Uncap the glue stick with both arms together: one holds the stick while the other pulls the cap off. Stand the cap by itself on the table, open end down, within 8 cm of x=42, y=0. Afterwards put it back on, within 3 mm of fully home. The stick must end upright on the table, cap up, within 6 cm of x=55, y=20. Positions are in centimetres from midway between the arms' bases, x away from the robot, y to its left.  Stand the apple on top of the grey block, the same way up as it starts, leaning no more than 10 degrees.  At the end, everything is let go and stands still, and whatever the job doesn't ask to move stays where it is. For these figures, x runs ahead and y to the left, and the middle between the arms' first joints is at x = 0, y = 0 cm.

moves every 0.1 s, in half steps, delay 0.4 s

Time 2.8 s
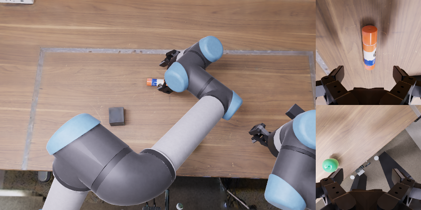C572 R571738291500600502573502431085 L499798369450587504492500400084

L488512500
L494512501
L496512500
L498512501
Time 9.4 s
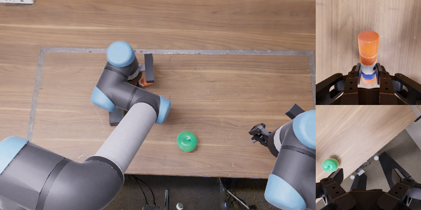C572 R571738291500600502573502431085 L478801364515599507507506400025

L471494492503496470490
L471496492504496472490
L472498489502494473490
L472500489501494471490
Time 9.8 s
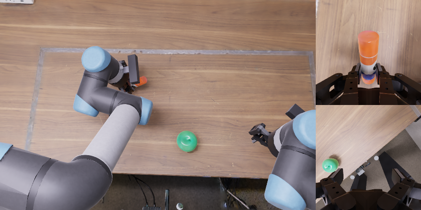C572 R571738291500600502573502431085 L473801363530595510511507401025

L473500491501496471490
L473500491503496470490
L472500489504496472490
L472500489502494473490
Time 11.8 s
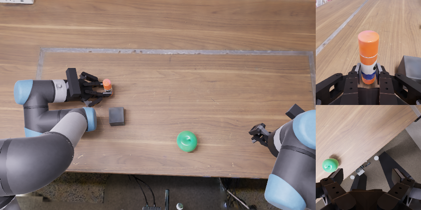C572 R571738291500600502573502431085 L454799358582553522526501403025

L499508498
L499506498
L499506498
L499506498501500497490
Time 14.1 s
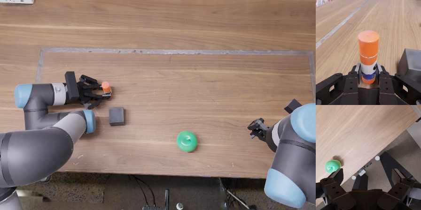C572 R570737296499600502571502429085 L453803357584550522526500403025

R391516641498520501500
R364530643500522500500
R341544639500522500500
R320560628500522500500
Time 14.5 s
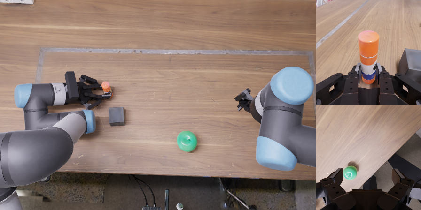C572 R560735315499600501563502423085 L453803357584550522526500403025

R303574615500522500500
R290588594500522500500
R282596573499522498500
R285602551499520498500
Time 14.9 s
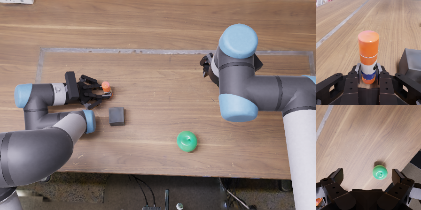C572 R534742340499600501552501414085 L453803357584550522526500403025

R293604529500518500500
R311600512500516500500
R333592498500514500500
R362580492500512500500
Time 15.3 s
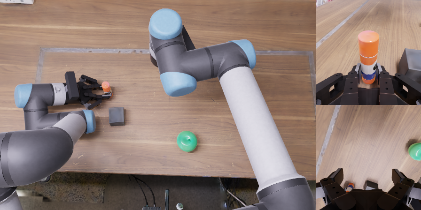C572 R496758357500600500539500408085 L453803357584550522526500403025

R398562489500508500500
R437538492
R472516496
R491504501
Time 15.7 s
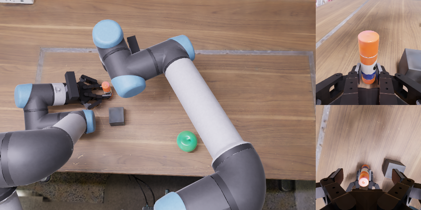C572 R463775359500600500529500404085 L453803357584550522526500403025

R497502502
R497502502
R497502502
R496502500
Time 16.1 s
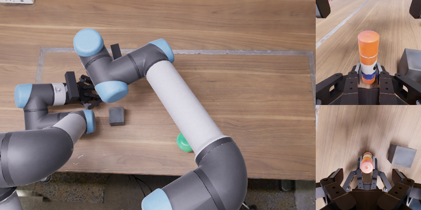C572 R453782357500600500527500404085 L453803357584550522526500403025

hold
hold
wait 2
R503512501500502500463
R507524503500502500463
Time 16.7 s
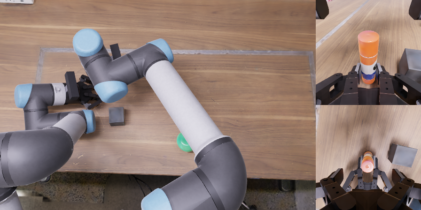C572 R452782357500600500527500404085 L453803357584550522526500403025

R508526502500502500464
R505526501500500500480
R505528501500500500495
R505526501
R504518500
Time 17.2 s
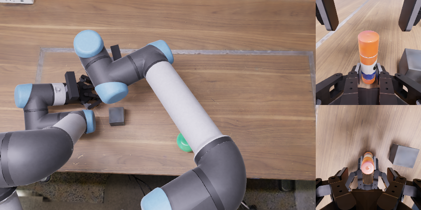C572 R452784357500600500526500404061 L453803357584550522526500403025

R504510500
R504506500
R504504500
R504504500
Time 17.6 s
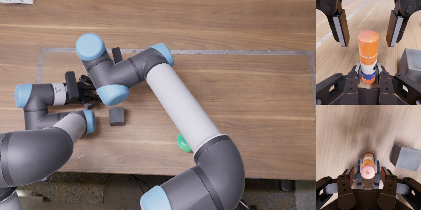C572 R452788358500600500526500404048 L453803357584550522526500403025

R504502500
hold
hold
hold
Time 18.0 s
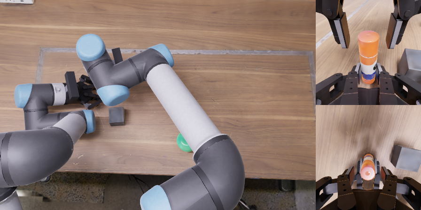C572 R453789358500600500526500404048 L453803357584550522526500403025

R500498500500500500460
R500498500500500500460
R500498500500500500460
R500498500500500500469
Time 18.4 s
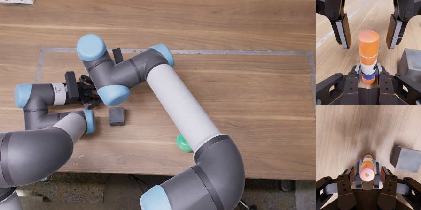C572 R453789357500600500526500404048 L453803357584550522526500403025

R500498500500500500475
R500498500500500500476
R500498500500500500476
hold
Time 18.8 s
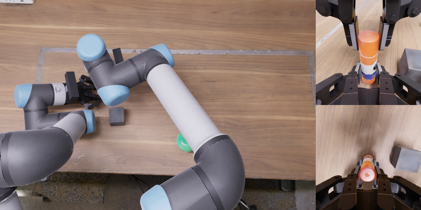C572 R453789357500600500526500404025 L453803357584550522526500403025

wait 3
R500492500
R500486500
R500476500
R498466501
R499458503
R498466501
R498466501
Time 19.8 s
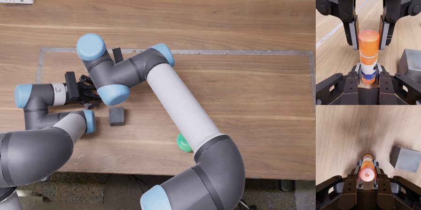C572 R453788357500600499526499404024 L453803357584550522526500403025

R498466501
R498460501
R498470501
R499480503
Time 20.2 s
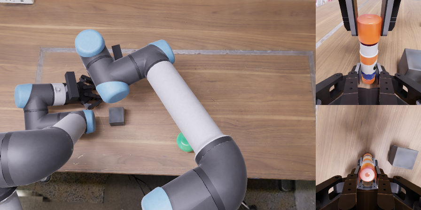C572 R453784357500600499526499404024 L453803357584550522526500403025

R499490503
R498492501
R497492502
R498494501
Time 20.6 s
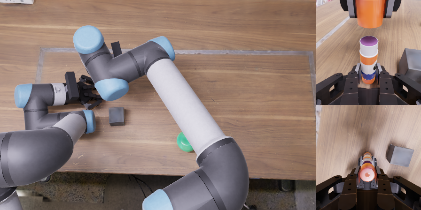C572 R453779357500600499526499404024 L453803357583550522526500403025

hold
hold
hold
hold
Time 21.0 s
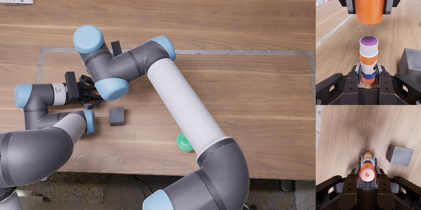C572 R453778358500600500526500404024 L453803357583550522526500403025

R505506497
R523516491
R550530479
R577542465500498500490
R598554450500496500490
R611560435500494500490
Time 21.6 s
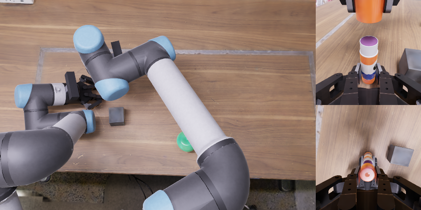C572 R454778357500600500526500404024 L453803357583550522526500403025

R617564420
R618564405500496500490
R614562398
R602556398500496500490
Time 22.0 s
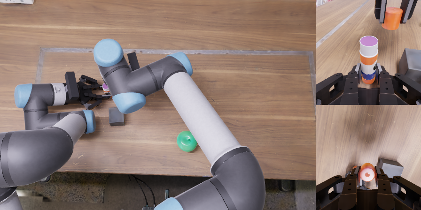C572 R468786350500600500528500404024 L453803357583550522526500403025

R587548408
R566536423500496500490
R543522451
R519510477
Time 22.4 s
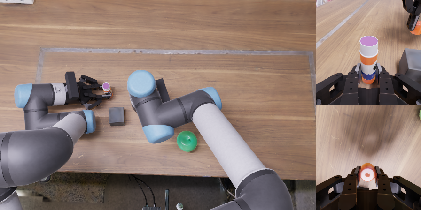C572 R489798332500600500530500405024 L453803357584550522526500403025

R507504496
hold
hold
hold
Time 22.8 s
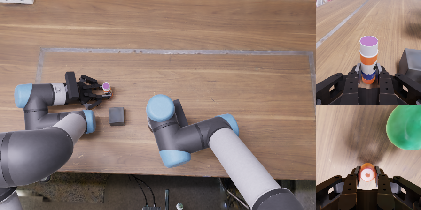C572 R500804320500600500532500405024 L453803357584550522526500403025

R502512499
R502524499
R502526499
R502520499
R501516497
R501512497
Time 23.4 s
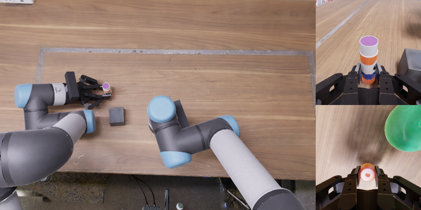C572 R500805320500600500532500405024 L453803357584550522526500403025

R501510497
R501506497497500499514
R501506497497500499507
R501506497500500500507
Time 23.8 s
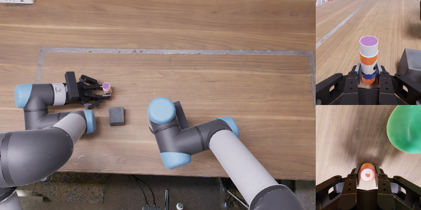C572 R500808320500600501532501405024 L453803357584550522526500403025

R500506500
R500504500
hold
hold
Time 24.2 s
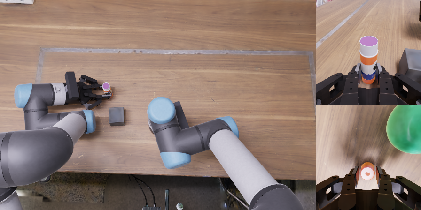C572 R500808320500600500532500405031 L453803357584550522526500403025

hold
hold
hold
hold
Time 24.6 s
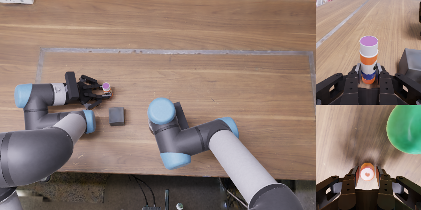C572 R500808320500600500532500405031 L453803357584550522526500403025

R500488500500500500524
R500476500500500500524
R500466500500500500522
R500470500500500500510
R499468503
R499466503
R499460503
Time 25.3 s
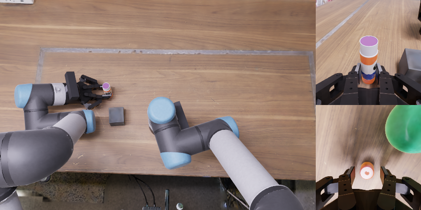C572 R500806319500600500532500405055 L453803357584550522526500403025

R499470503
R499480503
R499490503
R499492503
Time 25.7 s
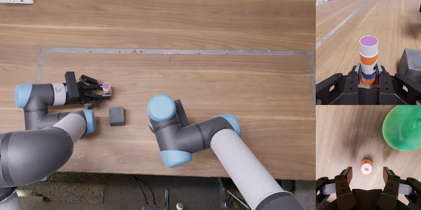C572 R500801319500600499532499405055 L453803357584550522526500403025

R499494503
R499494503
R499494503
R499496503
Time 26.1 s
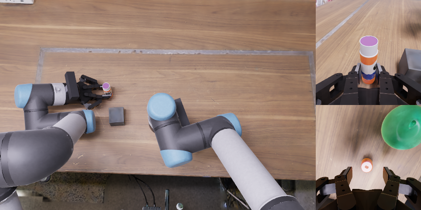C572 R500799319500600499532499405055 L453803357584550522526500403025

hold
hold
hold
R500512500500500500495
R500524500500500500495
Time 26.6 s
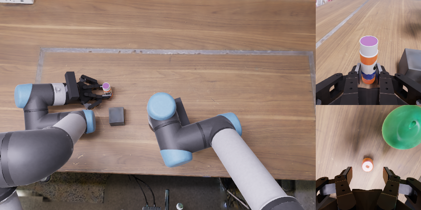C572 R500799320500600500532500405055 L453803357584550522526500403025

R500534500500500500495
R502528499
R501528497
R501528495
R501532495
R501530495
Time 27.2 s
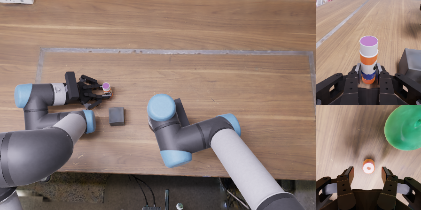C572 R500802320500600501532501405050 L453803357584550522526500403025

R501524495
R501520495
R501518495
R501516495
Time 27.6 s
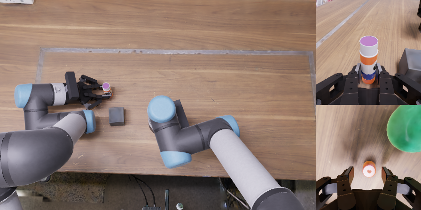C572 R500806320500600501532501405050 L453803357584550522526500403025

R501514495
R501510495
R501510495
R502508492
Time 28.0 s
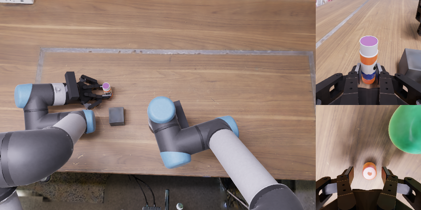C572 R500807321500600501532501405050 L453803357584550522526500403025

R501508495
R500504496
hold
R501500497500500500460
R500500500500500500460
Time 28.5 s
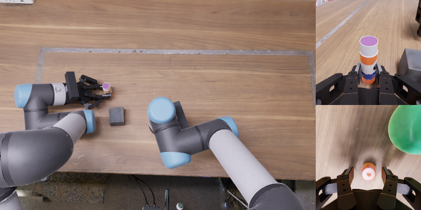C572 R500808320500600501532501405050 L453803357584550522526500403025

R500500500500500500460
R500498500500500500467
R500498500500500500475
R500498500500500500476
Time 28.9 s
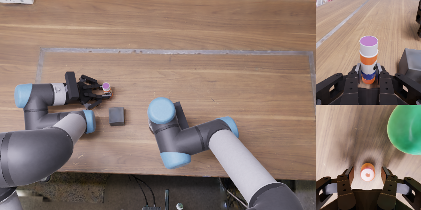C572 R500809320500600500532500405033 L453803357584550522526500403025

R500498500500500500476
hold
hold
hold
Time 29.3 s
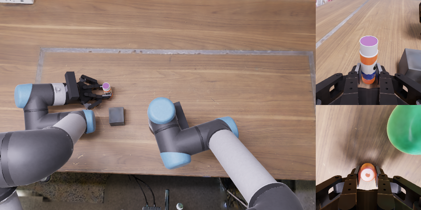C572 R500809320500600500532500405024 L453803357584550522526500403025

hold
R500488500
R500476500
R498476501
R499476503
R499474503
R499478503
R499490503
hold
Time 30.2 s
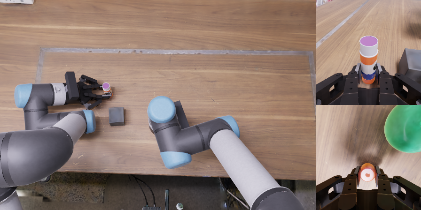C572 R500806319500600500532500405024 L453803357584550522526500403025

hold
R494496509
R478488530
R454476556
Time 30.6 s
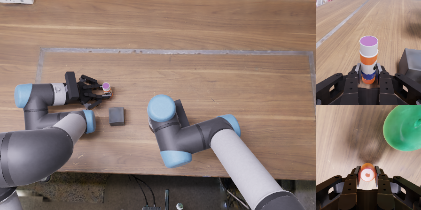C572 R500803319500600500532500405024 L453803357584550522526500403025

R429466580500504500490
R410458594
R395454601497504499490
R386452597497504499490
R382450588
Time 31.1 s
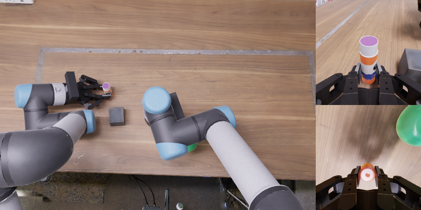C572 R495799327500600501532501405024 L453803357584550522526500403025

R384452575500504500490
R394458560
R408468544499504498490
R428478527
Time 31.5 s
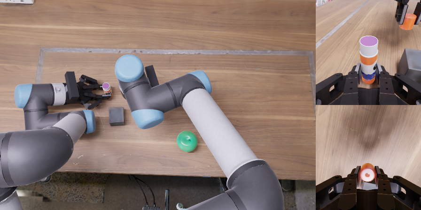C572 R476789345500600500529500404024 L453803357584550522526500403025

R454490514
R479502504
R495508499
R499510498
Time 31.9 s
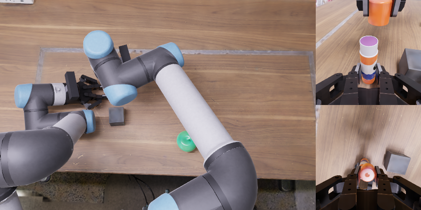C572 R457780356500600501527501404024 L453803357584550522526500403025

R499510498
R499510498
R499510498
R499506498
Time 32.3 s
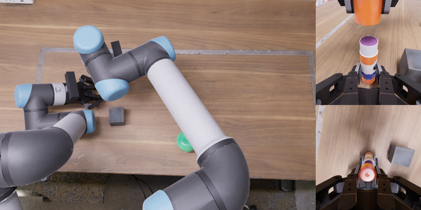C572 R453778358500600501527501404024 L453803357584550522526500403025

R499504498
hold
hold
hold
hold
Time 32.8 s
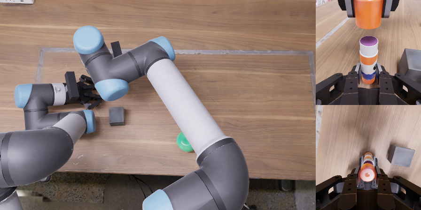C572 R453779358500600500527500404024 L453803357584550522526500403025

R500508500
R500516500
R500520500
R502520499
R502518499
R502516499
R502514499
R502514499
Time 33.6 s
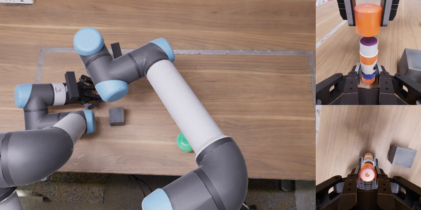C572 R453781358500600500527500404024 L453803357584550522526500403025

R502514499
R502514499
R500512500
R500510500
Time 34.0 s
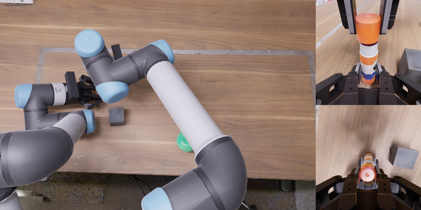C572 R453784358500600500527500404024 L453803357583550522526500403025

R500510500
R500508500
R500508500
R500506500
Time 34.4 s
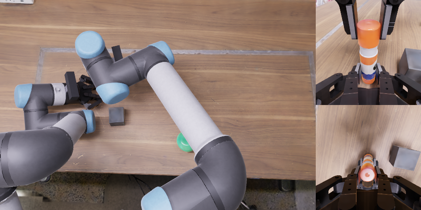C572 R453786358501600500527500404024 L453803357583550522526500403025

R500504500
hold
hold
hold
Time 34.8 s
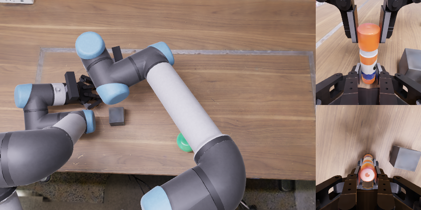C572 R453787358501600500527500404024 L453803357583550522526500403025

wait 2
R500502500
R500504500
R500506500
R500506500
R500504500
R500506500
R500508500
